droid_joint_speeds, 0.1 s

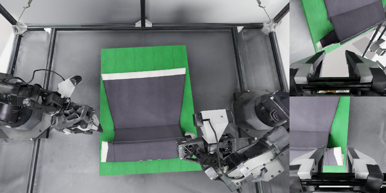R joints 35 1 16 -27 89 123, -90 -164 191, 49 5 -87, 10 -99 1, 42. L joints -4 -28 49 -29 34 -73, -80 154 177, -32 -56 -76, 8 -82 57, 41. Camera -156 -7 799, 29 0 -96, 0 -100 0

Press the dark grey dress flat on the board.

[-0.68, -0.34, 0.24, 0.35, -0.30, -0.43, 0.40, 0.28, 0.24, -0.46, 0.60, 0.74, -0.55, 0.40]
